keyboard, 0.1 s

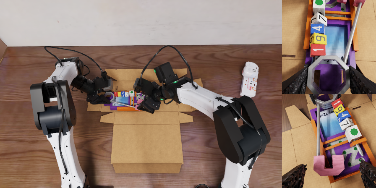R -3 738 389, -63 76 15, 29 5 96, 72. L -156 771 425, 66 75 -5, 3 -9 -100, 52. Camera 818, -1 87 50, 100 1 0

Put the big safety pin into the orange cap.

R> a1 f2 w1 L> x41
